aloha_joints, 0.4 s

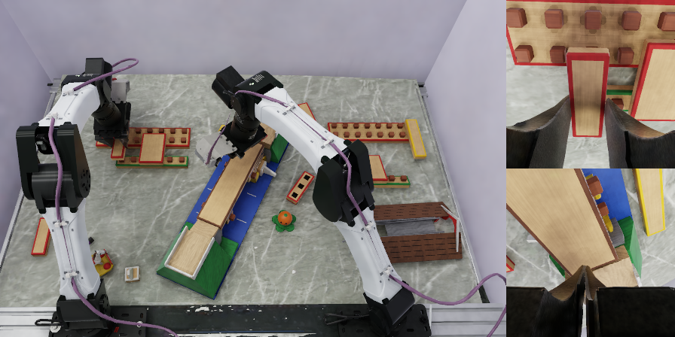R joints 38 135 132 -79 -5 -94, 404 -13 122, 8 17 -98, 73 67 17, 0. L joints 1 126 102 -53 2 2, 459 322 55, 28 -2 -96, 0 -100 3, 31. Camera -189 9 974, 52 -4 -85, -2 -100 3
[0.017, 2.194, 1.776, -0.917, 0.033, 0.032, 0.36, 0.660, 2.355, 2.302, -1.375, -0.092, -1.642, 0.00]

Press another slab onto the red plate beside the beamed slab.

[0.003, 2.206, 1.783, -0.918, 0.022, 0.028, 0.00, 0.660, 2.355, 2.302, -1.375, -0.092, -1.642, 0.00]
